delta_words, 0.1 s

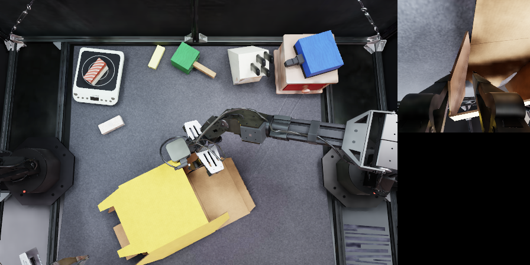R -28 782 25, -44 80 -41, 47 -18 -86, 23. L -261 659 -197, 62 71 32, -45 0 89, 0. Camera 857, 0 99 14, 100 0 0

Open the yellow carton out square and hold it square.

R left 3 up 3 away 2 tipnear 3 cw 1 tipleft 2 open 1 L open 1
